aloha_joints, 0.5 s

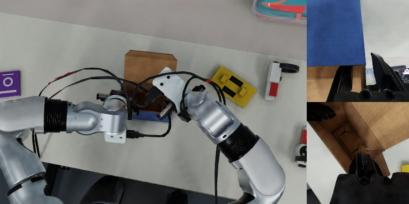R joints -86 -43 59 3 73 68 20, 323 0 112, 21 44 -87, 90 -44 -1, 0. L joints -84 62 -85 -26 41 -1 -73, 305 110 89, 50 12 -86, -18 98 3, 26. Camera 115 -26 899, 24 7 -97, 28 -96 0
[-1.474, 1.081, -1.485, -0.458, 0.708, -0.017, -1.273, 0.32, -1.504, -0.754, 1.025, 0.052, 1.268, 1.193, 0.340, 0.00]

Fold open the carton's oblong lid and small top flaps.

[-1.550, 1.118, -1.436, -0.476, 0.624, -0.061, -1.311, 0.32, -1.506, -0.754, 1.025, 0.052, 1.268, 1.193, 0.341, 0.00]
